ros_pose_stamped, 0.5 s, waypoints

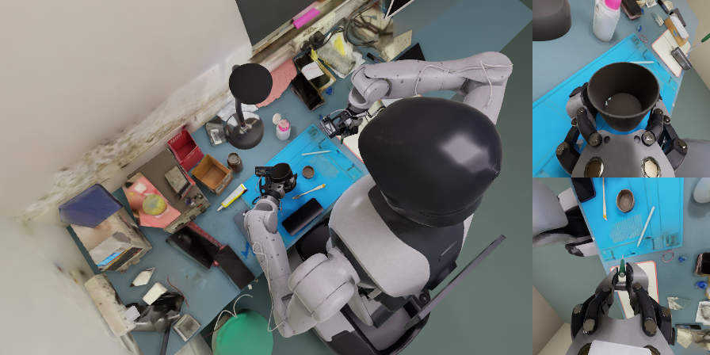R 305 -196 199, -15 31 -94, 95 -21 -22, 12. L 344 46 79, 42 -78 -47, -65 -61 45, 95. Camera 113 308 1296, 21 -16 -96, -62 -78 -1
right_pose: {position: {x: 0.3047, y: -0.1955, z: 0.1995}, orientation: {x: -0.777, y: -0.605, z: -0.035, w: 0.170}}
right_gripper: {position: 0.0117}
left_pose: {position: {x: 0.3445, y: 0.0456, z: 0.0792}, orientation: {x: 0.824, y: -0.233, z: 0.359, w: 0.372}}
left_gripper: {position: 0.0948}

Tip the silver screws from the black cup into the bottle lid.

right_pose: {position: {x: 0.3046, y: -0.1956, z: 0.1994}, orientation: {x: -0.777, y: -0.604, z: -0.035, w: 0.171}}
right_gripper: {position: 0.0000}
left_pose: {position: {x: 0.3111, y: 0.0030, z: 0.0855}, orientation: {x: 0.869, y: -0.160, z: 0.211, w: 0.419}}
left_gripper: {position: 0.0538}
